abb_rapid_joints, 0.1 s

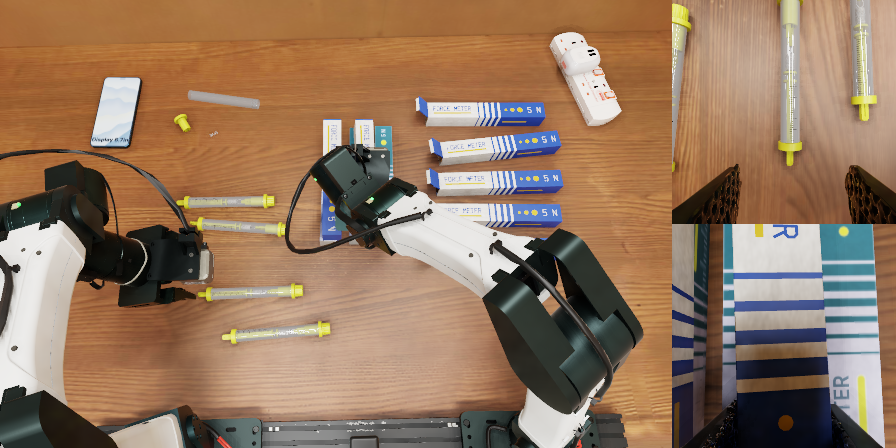R joints 39 113 72 -27 20 36, 373 -26 45, 47 -5 -88, -3 -100 4, 38. L joints 16 86 62 -73 23 107, 231 247 129, 0 -42 -91, -100 -1 0, 50. Camera 68 26 801, 34 0 -94, -3 -100 -1
T_ROB_R: MoveAbsJ [39.0,113.3,71.6,-27.3,19.9,36.0], vmax, fine, tool0;
T_ROB_R: g_MoveTo 38.3;
T_ROB_L: MoveAbsJ [16.1,85.7,61.6,-73.0,23.5,107.1], vmax, fine, tool0;
T_ROB_L: g_MoveTo 49.8;

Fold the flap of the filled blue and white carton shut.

T_ROB_R: MoveAbsJ [39.1,108.6,76.1,-32.4,19.8,36.0], vmax, fine, tool0;
T_ROB_R: g_MoveTo 39.4;
T_ROB_L: g_MoveTo 50.0;
